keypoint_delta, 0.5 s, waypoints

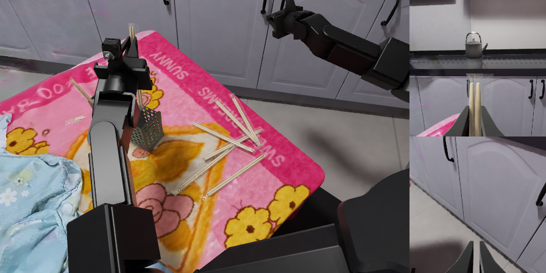R 205 586 862, -50 36 79, 84 0 54, 5. L -150 410 520, 8 -19 98, 100 3 -7, 9. Camera 739, 0 82 57, 100 0 0

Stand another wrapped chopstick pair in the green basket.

R500500500496500498504500503 L490589488483483498492484495
